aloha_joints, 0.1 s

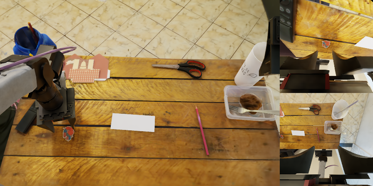R joints -12 86 110 -87 -6 -10, 274 -308 308, 47 1 -88, -1 -100 -1, 87. L joints -7 96 62 -56 0 -17, 247 220 51, -1 -1 -100, 17 -98 0, 55. Camera 12 0 698, 47 -2 -88, -1 -100 1
[-0.119, 1.684, 1.088, -0.984, 0.004, -0.295, 0.63, -0.210, 1.495, 1.923, -1.523, -0.104, -0.176, 1.00]

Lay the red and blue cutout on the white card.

[-0.133, 1.701, 1.065, -0.944, 0.007, -0.305, 0.62, -0.210, 1.495, 1.923, -1.523, -0.104, -0.176, 1.00]
